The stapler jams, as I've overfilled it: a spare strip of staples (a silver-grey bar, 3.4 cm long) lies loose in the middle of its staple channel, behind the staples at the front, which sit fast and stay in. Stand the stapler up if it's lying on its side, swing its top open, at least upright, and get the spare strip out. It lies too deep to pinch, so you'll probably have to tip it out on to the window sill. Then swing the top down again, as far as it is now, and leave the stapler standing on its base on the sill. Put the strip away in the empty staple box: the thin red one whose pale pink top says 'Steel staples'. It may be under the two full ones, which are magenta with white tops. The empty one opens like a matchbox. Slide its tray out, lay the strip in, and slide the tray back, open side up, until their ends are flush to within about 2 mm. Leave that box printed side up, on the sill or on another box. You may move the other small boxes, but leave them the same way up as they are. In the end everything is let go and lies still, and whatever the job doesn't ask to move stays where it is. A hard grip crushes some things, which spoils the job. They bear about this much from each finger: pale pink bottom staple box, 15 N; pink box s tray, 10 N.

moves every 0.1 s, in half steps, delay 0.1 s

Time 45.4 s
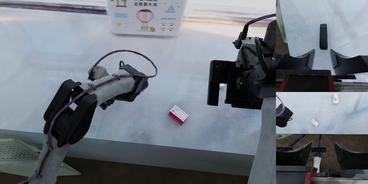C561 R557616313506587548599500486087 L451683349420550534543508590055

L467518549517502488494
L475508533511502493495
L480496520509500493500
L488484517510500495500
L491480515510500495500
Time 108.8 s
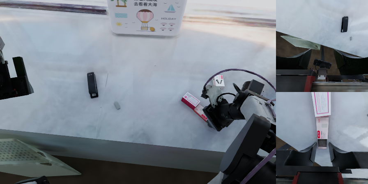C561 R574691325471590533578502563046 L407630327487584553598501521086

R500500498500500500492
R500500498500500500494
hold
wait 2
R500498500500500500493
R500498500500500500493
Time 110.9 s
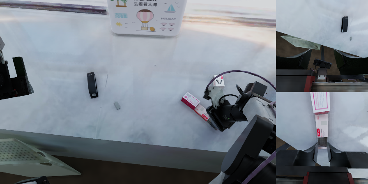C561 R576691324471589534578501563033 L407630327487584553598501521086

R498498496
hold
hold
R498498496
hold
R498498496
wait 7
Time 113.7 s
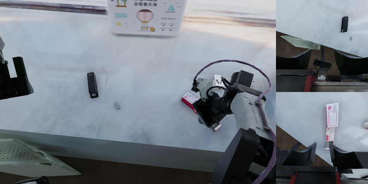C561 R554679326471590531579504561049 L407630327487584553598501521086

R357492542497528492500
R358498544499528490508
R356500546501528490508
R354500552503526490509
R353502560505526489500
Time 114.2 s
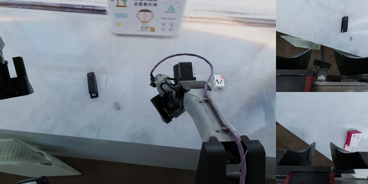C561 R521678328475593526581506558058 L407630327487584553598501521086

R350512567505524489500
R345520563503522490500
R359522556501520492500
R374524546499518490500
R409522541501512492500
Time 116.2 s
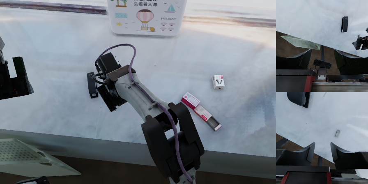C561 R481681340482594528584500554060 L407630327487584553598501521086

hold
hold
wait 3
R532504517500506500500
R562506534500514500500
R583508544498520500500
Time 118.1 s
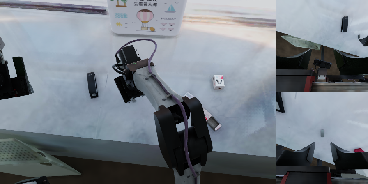C561 R495682349486594531591500542060 L407630327487584553598501521086

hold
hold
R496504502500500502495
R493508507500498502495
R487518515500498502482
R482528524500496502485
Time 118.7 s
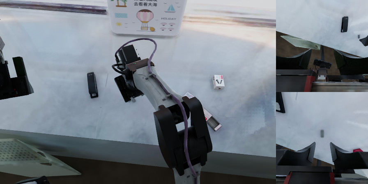C561 R495682350486594532590499543050 L407630327487584553598501521086

R480538526500496502478
R480540524500496502486
R486536519500498502490
R491532515502500504500
R499526506500500502500
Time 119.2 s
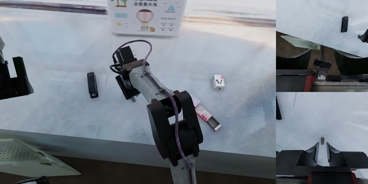C561 R492690354485594531590499544027 L407630327487584553598501521086

R502522496498502502500
R505522489
R505522485494502501500
R506522483492502499500
R506522483492502499500
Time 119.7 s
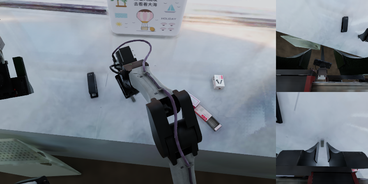C561 R491690355484593534590499544027 L407630327487584553598501521086

R506522483492502499500
R506522483492502499500
R506520483492500499500
R505516485494500501500
R503508490
R501502494
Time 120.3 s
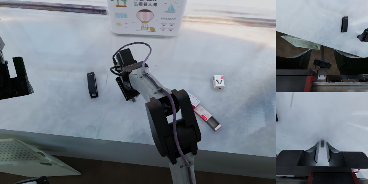C561 R492692354485594531590499544027 L407630327487584553598501521086

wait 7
R500502496
R500502496
R500500496498500502481
R500502496498500502481
R499502494498500500489
R499502494
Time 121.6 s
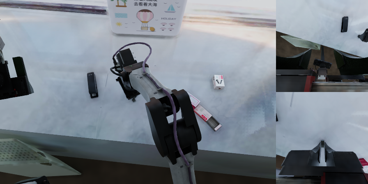C561 R492692354485594532590499545011 L407630327487584553598501521086

R499502494
R499502494
R501492490
R505484485494500499500
R518462480492498499500
R532438473492496499500
R569424465498486500500
R605410468508478501500
R639404465512474501500
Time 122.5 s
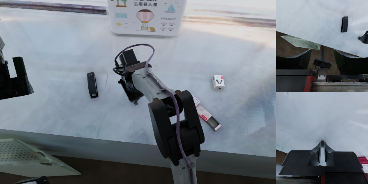C561 R499690347483596524588503548011 L407630327487584553598501521086

R649406464514474501500
R648424456512472499500
R648442446510470499500
R647454442510468499500
R647460442510466499500
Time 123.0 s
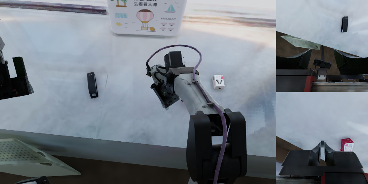C561 R531682337479594526584504555011 L407630327487584553598501521086

R647466444510466497500
R645470444510466497500
R645482442510466495500
R645488442510466495500
R630492447508470495500
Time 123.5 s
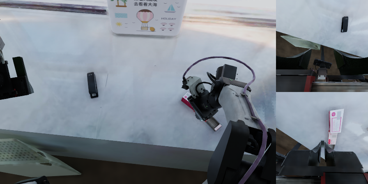C561 R564683325476594526578503562011 L407630327487584553598501521086

R616498451506472495500
R581500468500484498500
R557498483498496500500
R532486501
R517478508
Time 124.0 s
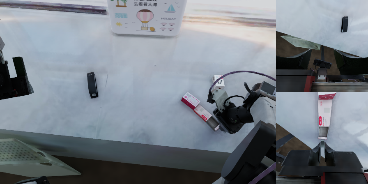C561 R580686317475594525576502565011 L407630327487584553598501521086

R511476509
R507476509
R507476509
R507478507
R507482505
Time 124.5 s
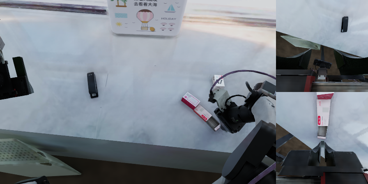C561 R581684318476593526576501566011 L407630327487584553598501521086

R502490500498496500505
R500496498
hold
hold
hold
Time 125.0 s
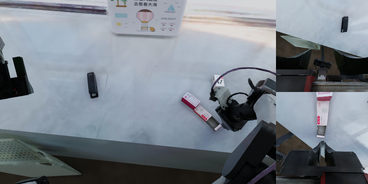C561 R581683318475594525574502567011 L407630327487584553598501521086

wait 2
R495502509502506500500
R488502517502510498500
R475506533502520498500
R462508548504528498500
R463514550506522495500
R472522541506518495500
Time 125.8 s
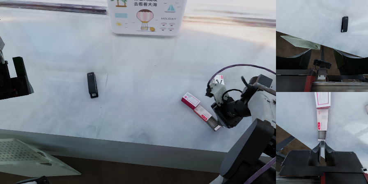C561 R575683324476593527578502562011 L407630327487584553598501521086

R487528515502512496500
R496530498498506496500
R501526494498504496500
R503520494
R504516498500504496500
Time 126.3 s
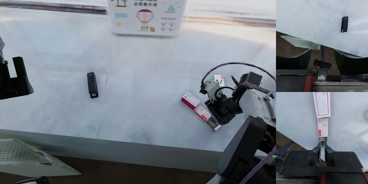C561 R573685325475593527579503561011 L407630327487584553598501521086

R504514498500504496500
R504514498500504496500
R504514498500504496500
R504510500500504496500
R506506499
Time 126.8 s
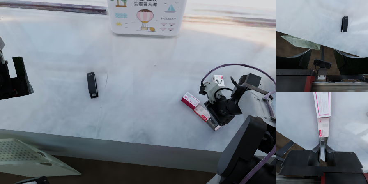C561 R573687324476593527580503560011 L407630327487584553598501521086

R504502502
hold
hold
hold
hold
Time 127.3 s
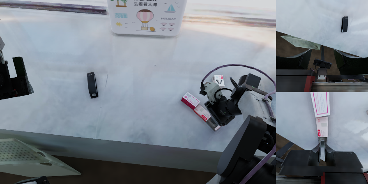C561 R574687325478594528581502559011 L407630327487584553598501521086

hold
R496502500
R494502503
R493506507
R493508511
R497514510502500498500
R505518510
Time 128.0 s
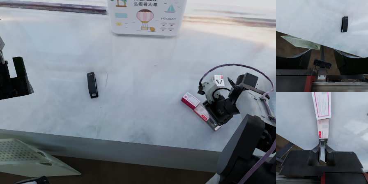C561 R572688326477594527580502560011 L407630327487584553598501521086

R504518504
R504516500500502500500
R502514498
R502510500
R504502502
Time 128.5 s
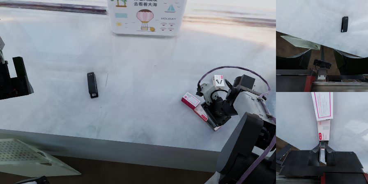C561 R572691325478594527580502559011 L407630327487584553598501521086

R504500504
R504500502
R504500502
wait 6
R502500504
R504502504
R504502504500498500514
R503500506502498500507
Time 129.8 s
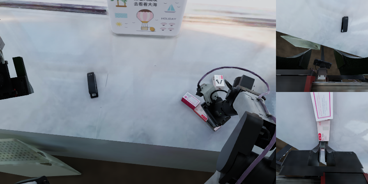C561 R572692325478594527581502559014 L407630327487584553598501521086

R503498506
R500498504
R500498504
R500498504
R500498504
R500494502
R498492502
R496480496498498502500
R493468493496500502500
R497452490507494511500
R499442488520490518500
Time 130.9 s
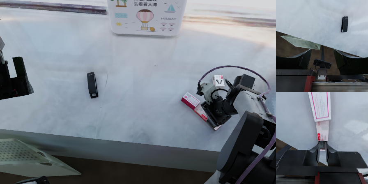C561 R573690326478594527580502560019 L407630327487584553598501521086

R510440479547482532494
R518432476572476541494
R516452458568480542494
R510472455556484537500
R496502476532490521500
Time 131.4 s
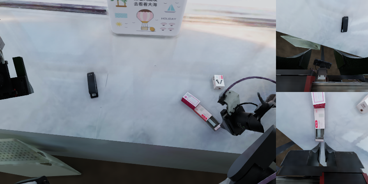C561 R584685318462577551579499561011 L407630327487584553598501521086

R489528495511498509500
R472536497499498510500
R467530493497498512500
R471514493499500510500
R476506496501500510500
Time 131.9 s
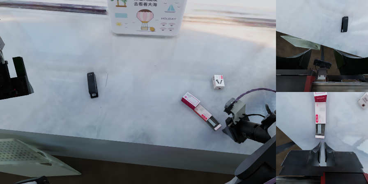C561 R583689316458574553578500562011 L407630327487584553598501521086

R478502498501500508500
R480500500501500508500
R480500500501500508500
R480500500501500508500
R480500498501500508500
R484498500501500506500
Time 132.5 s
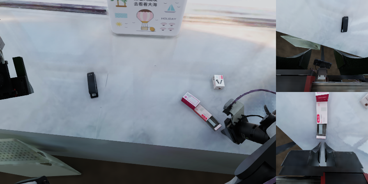C561 R582690316457573552578502562011 L407630327487584553598501521086

R490496501
R496494502
R498496500
hold
hold
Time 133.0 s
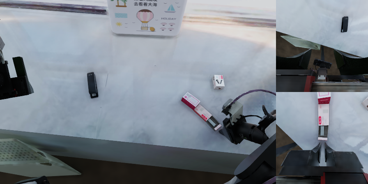C561 R581690316455572553578503562011 L407630327487584553598501521086

hold
R498498502
R496498504
R493498511
R492496517
R492496525502498498500
R495496529
R495496533
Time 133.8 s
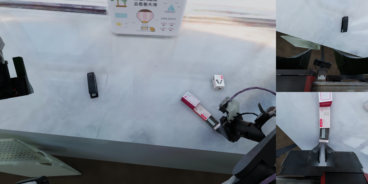C561 R577690318454572551577505563011 L407630327487584553598501521086

R495496537
R494496541
R494496545504502496500
R494496545504504496500
R494498545504504496500
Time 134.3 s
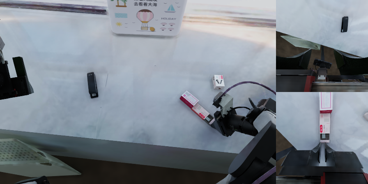C561 R572690324452572551577506564011 L407630327487584553598501521086

R496498541504504496500
R499498536503502494500
R505500528503502494500
R508500521503500494500
R513500515503500494500
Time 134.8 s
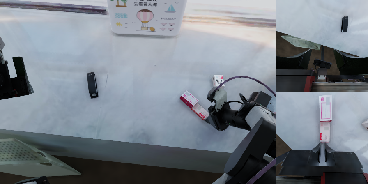C561 R568689328452572551577506564011 L407630327487584553598501521086

R515502513501500494500
R515502513501500494500
R515502513503500494500
R517500514503500494500
R515500513503500494500
R513500511501500494500
R511500507
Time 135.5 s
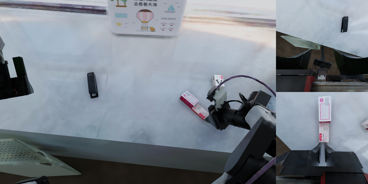C561 R569689329452571551577505564011 L407630327487584553598501521086

R508502503
R506502499
R502502498
hold
hold
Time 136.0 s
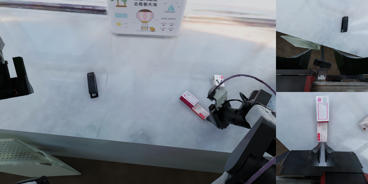C561 R570689329454572551577503564011 L407630327487584553598501521086

hold
R498500502
R494500503
R493500507
R491500509
R494500505
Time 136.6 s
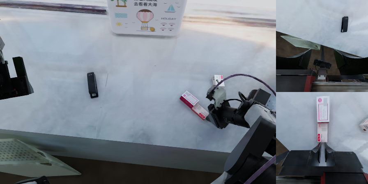C561 R569690330454573551576503565011 L407630327487584553598501521086

R496500502
hold
hold
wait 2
R501500494500500502500
R505500487
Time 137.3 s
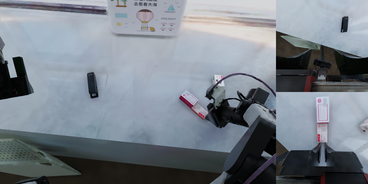C561 R569690330454573551576503564011 L407630327487584553598501521086

R510492477498498502500
R511486467498496504500
R507462463495498507519
R501438464493498509519
R495416472495498507528
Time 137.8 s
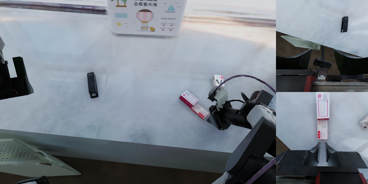C561 R571688328453573549577506564029 L407630327487584553598501521086

R496402474498498504516
R498402476500498504521
R498410476502498504512
R498432484504498502511
R499446490506498499505
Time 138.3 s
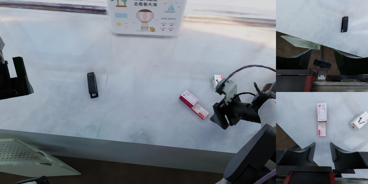C561 R573675327454573550577505564057 L407630327487584553598501521086

R497458492506498499500
R497462492506498499500
R495466490506498499500
R495466490506498499500
R495466490506498499500
R495468490506498499500
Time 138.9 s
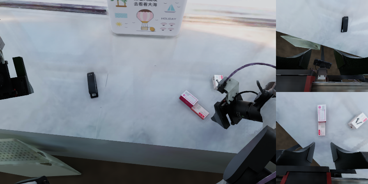C561 R573673327454573550576504564060 L407630327487584553598501521086

R497472492
R497482494
R496494498
R496500500
hold
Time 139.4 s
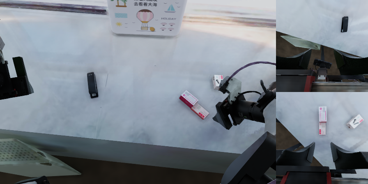C561 R573670326454573551576502565060 L407630327487584553598501521086

hold
hold
hold
hold
hold
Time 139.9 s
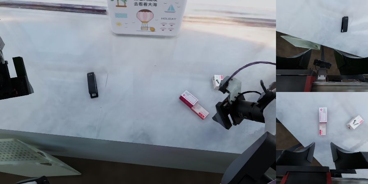C561 R573670326454572551576503565060 L407630327487584553598501521086

hold
hold
hold
hold
hold
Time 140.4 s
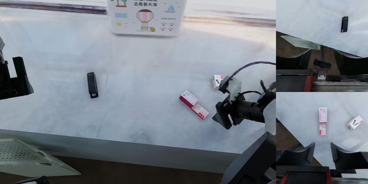C561 R573670326454572551576503565060 L407630327487584553598501521086

hold
hold
hold
hold
hold
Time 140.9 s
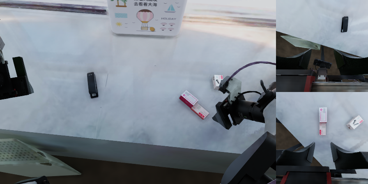C561 R573670326454572551576503565060 L407630327487584553598501521086

done
